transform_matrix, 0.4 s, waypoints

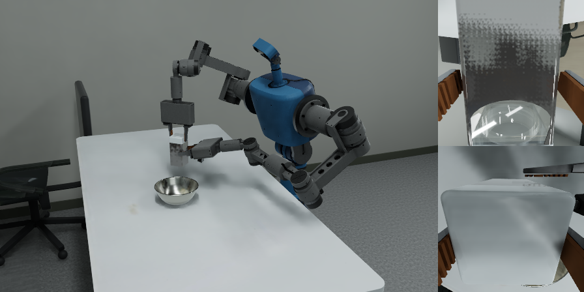R 471 -168 195, -1 0 -100, -64 77 1, 59. L 453 -147 139, 62 -74 -24, 77 64 1, 68. Base. Head -14 45. Camera 1197 1521 826, -45 -83 -34, -88 48 0
right matrix: -0.768 -0.640 -0.006 0.471 -0.640 0.768 0.004 -0.168 0.002 0.007 -1.000 0.195; gripper: 0.059
left matrix: -0.148 0.767 0.625 0.453 0.192 0.642 -0.742 -0.147 -0.970 0.010 -0.242 0.139; gripper: 0.068
base: 0.000 0.000 0.000
head: -0.243 0.785

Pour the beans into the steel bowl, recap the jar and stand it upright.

right matrix: -0.765 -0.643 -0.007 0.471 -0.643 0.765 0.003 -0.168 0.003 0.007 -1.000 0.195; gripper: 0.018
left matrix: -0.155 0.767 0.623 0.457 0.201 0.642 -0.740 -0.151 -0.967 0.011 -0.254 0.138
base: 0.000 0.000 -0.001
head: -0.242 0.785
